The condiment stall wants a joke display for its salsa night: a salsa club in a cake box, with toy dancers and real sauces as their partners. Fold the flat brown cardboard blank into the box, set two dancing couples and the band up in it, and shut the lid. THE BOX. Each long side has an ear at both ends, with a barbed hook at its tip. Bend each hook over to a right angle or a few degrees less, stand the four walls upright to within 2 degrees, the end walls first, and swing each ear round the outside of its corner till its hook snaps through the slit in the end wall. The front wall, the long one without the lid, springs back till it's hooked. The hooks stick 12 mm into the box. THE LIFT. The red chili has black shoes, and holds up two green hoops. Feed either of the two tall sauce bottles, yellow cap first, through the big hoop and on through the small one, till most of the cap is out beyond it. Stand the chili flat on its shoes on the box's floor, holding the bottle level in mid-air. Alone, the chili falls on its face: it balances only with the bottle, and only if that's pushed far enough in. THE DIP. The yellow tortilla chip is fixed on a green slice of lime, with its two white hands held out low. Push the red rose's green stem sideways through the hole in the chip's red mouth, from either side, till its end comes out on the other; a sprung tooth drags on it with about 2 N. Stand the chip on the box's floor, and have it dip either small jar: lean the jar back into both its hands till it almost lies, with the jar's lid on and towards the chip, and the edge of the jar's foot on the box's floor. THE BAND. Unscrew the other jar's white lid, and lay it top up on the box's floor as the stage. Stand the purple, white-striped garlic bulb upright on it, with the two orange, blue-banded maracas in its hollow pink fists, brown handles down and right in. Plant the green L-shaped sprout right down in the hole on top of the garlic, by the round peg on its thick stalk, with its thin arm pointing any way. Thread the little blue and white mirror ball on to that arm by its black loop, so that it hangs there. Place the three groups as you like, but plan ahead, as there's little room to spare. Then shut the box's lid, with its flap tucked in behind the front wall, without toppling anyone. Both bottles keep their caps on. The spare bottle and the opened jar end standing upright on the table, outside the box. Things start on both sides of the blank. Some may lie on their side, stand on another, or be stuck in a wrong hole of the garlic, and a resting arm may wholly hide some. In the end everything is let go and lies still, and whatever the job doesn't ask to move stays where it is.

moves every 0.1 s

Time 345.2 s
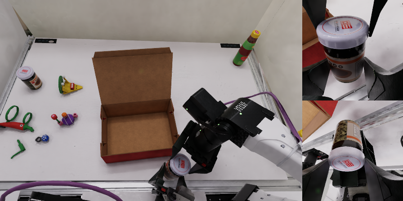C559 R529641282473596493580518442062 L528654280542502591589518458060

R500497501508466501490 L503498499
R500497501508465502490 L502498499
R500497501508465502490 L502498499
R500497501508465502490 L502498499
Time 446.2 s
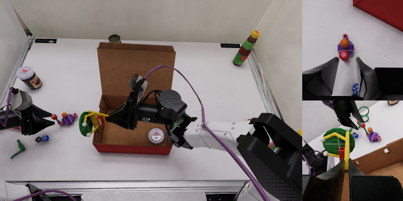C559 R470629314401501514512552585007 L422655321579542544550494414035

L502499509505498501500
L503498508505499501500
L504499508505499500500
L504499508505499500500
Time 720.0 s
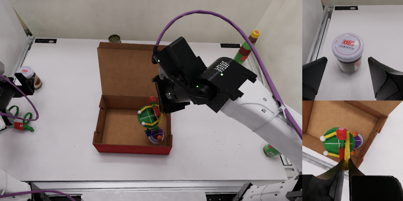C559 R510622318468586540592518535007 L382652366499514599600498502079

R453499497499524509494
R457494499499525509494
R459494497497526506494
R461497494495527503494
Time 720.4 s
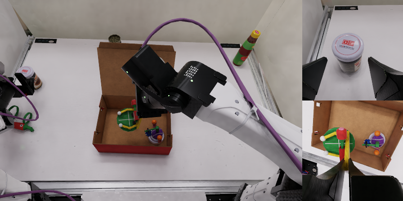C559 R495620314468585542595527517007 L382652366499514599600498502079

R470502495495523501494
R485519497492518492494
R499533500490514485494
R504528504493510486494
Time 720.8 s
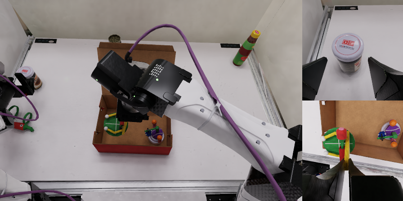C559 R487624311478590538597523502007 L382652366499514599600498502079

R508533505493507485494
R512530504495505486494
R509521506497503490494
R507521506498502491494
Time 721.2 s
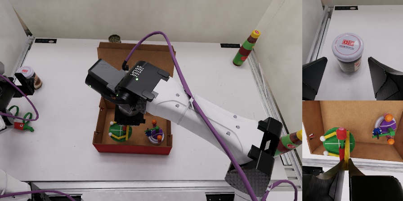C559 R488632310489595531599512498007 L382652366499514599600498502079

R507520507498502492494
R506518508499502493494
R506517508499502493494
R506515508500502494494
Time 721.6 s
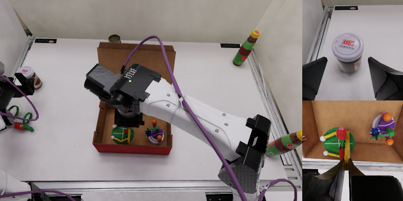C559 R489637310494596528600507497007 L382652366499514599600498502079

R506514508500502495494
R506513508500502495494
R506515508500502495494
R506516508500502494494
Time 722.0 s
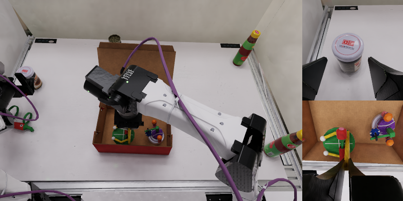C559 R488639310496596527600505497007 L382652366499514599600498502079

R507513508500502495494
R507510508501502496494
R507507508501502496494
R507507508501502497494
R507507508501502496494
R507507508501502497494
R507507508501502497494
R506507508501502497494
R506507508501502497494
R506507508501502497494
R506507508501502497494
R506507508501502497494
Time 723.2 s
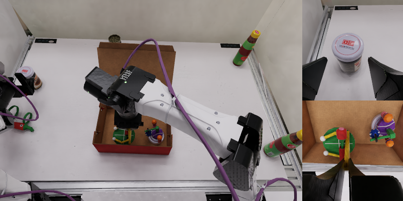C559 R489640311497596526600504497007 L382652366499514599600498502079

R506507507501502497494
R505506505501501497494
R503504503
R502503501
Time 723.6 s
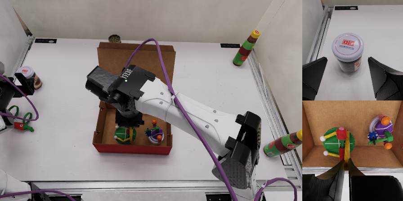C559 R490641312499596527600502495007 L382652366499514599600498502079

R502502501
R502502501
R502502501
R502502501
R502502501
R502502501
R502502500
R501502500
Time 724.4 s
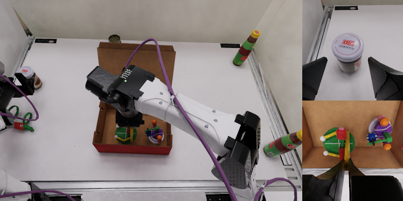C559 R490641312500596527600502495007 L382652366499514599600498502079

hold
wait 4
R502507499
R503514499
R504519500500500500494
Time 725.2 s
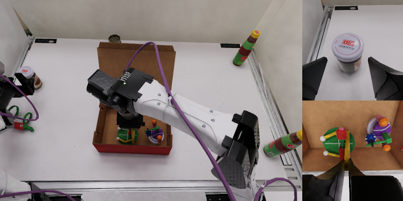C559 R491645312503597526600498495007 L382652366499514599600498502079

R503517502502501503494
R500512504503501505494
R500507505504501506494
R496494506505501508494
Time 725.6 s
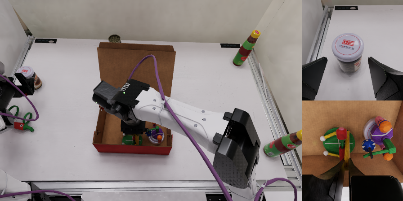C559 R494655311506597524600495495007 L382652366499514599600498502079

R497490506505500508494
R498488505505500508494
R500489504504500506494
R501490503503500505494
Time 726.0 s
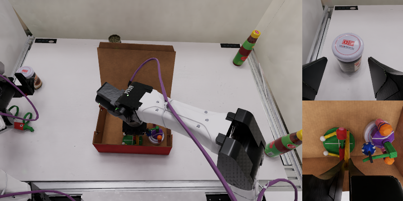C559 R494657311504597525600497494007 L382652366499514599600498502079

R500491504503500505494
R501491503503500505494
R503493503503500505494
R504495503503500504494
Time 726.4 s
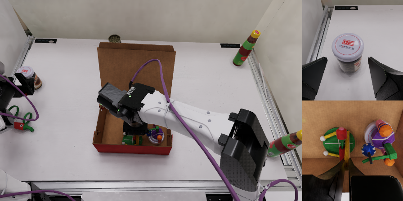C559 R495657312502596526600499494007 L382652366499514599600498502079

R504496502502500504494
R504495503502499503494
R503495502
R503495502
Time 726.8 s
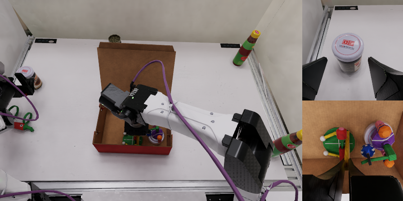C559 R495657312501596527600501494007 L382652366499514599600498502079

R503494502
R503494502
R502494502
R502494502
R503494502
R502494502
R502494502
R502494502
R502494502
R502494502
R502495501
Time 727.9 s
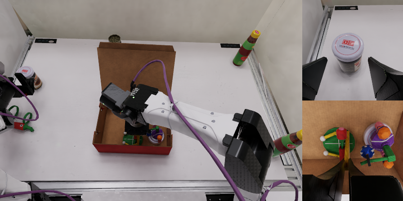C559 R495657312501596527600501494007 L382652366499514599600498502079

R502495500
R500495499
R499495499
R499495499
R499495499
R499495499
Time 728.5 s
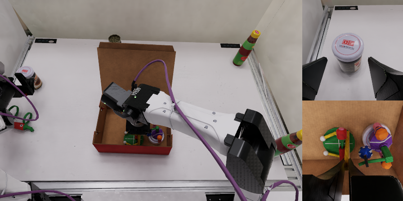C559 R496657313501596528600501494007 L382652366499514599600498502079

R499495499
R498495499
R498496499
R498498499
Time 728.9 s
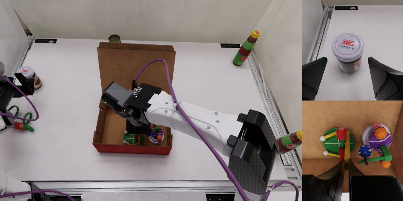C559 R496656313500596528600502494007 L382652366499514599600498502079

R498499499
R498499499
R498500499
R498501499
R498503499
R498503499
R498504499
R498505500
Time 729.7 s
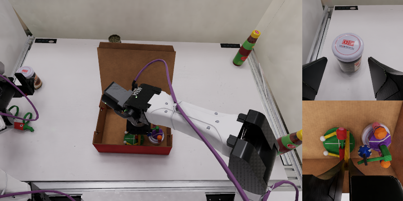C559 R496657312500596528600502494007 L382652366499514599600498502079

R497505500
R497505500
R497504500
R497503500
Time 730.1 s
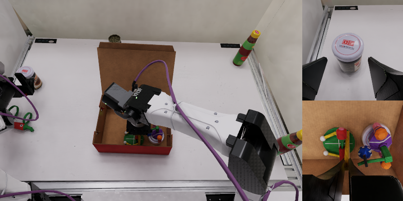C559 R496657312500596528600502494007 L382652366499514599600498502079

R498503500
R497503500
R498503500
R498503500
R498503500
R497503500
R497503500
R497503500
R498503500
R498503500
R498503500
R498503500
R498503500
R498502500
R498503500
R498502500
R498502500
R498503500
R498503500
R498502500
R498502500
R498503500
R498502500
R498502500
R498503500
R498502500499501500514
R498502500499501500509
R498502500500500500508
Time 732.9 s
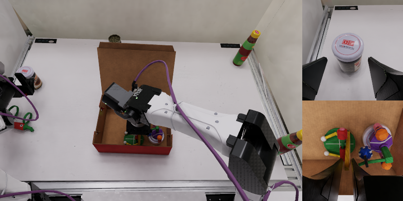C559 R496657313499596528600503495016 L382652366499514599600498502079

R499503499
R499503499
R500502498
R500502498
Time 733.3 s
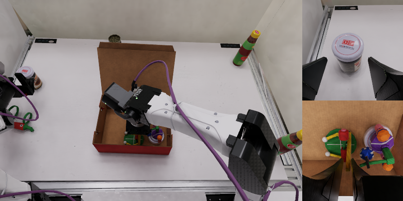C559 R495657313498596529600503495016 L382652366499514599600498502079

R501497498
R501492498
R501487498
R501482498
R498471498
R497464498
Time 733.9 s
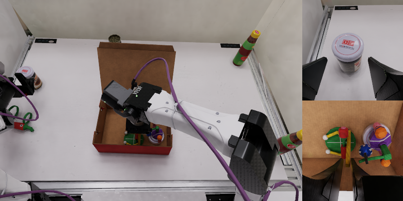C559 R495654313499596529600503495016 L382652366499514599600498502079

R497458497
R498458495
R501466494498500497500
R503475493497500496500
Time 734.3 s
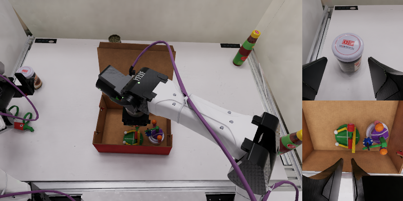C559 R493640314495595531600507495016 L382652366499514599600498502079

R505490492496501495500
R504499493496501494500
R503504494496501495500
R500504495497500496500
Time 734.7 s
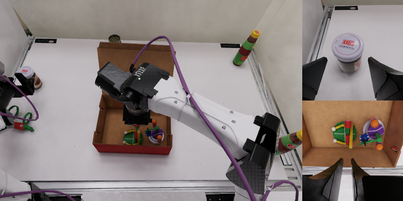C559 R495638313497595530600504495016 L382652366499514599600498502079

R499503496498501497500
R498502497
R498502497
R498502497
R498502497
R498502497
R498502497
R498502497
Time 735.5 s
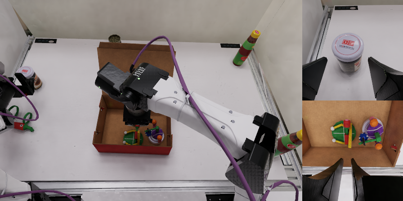C559 R495639313498596529600503494016 L382652366499514599600498502079

R498502497
R499501498
hold
hold
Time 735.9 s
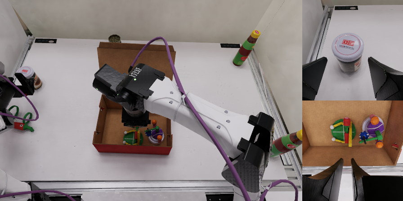C559 R494639312500596528600502494016 L382652366499514599600498502079

hold
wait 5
L500506507
L499511512
L500511513
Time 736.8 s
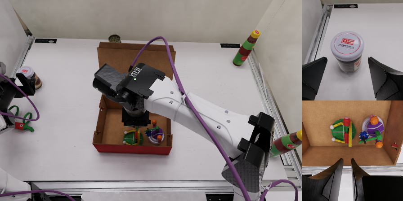C559 R494639312500596528600502494016 L383655367499516599600497501079

L499509515
L498502515
L497499516504500501500
L498498512503500501500
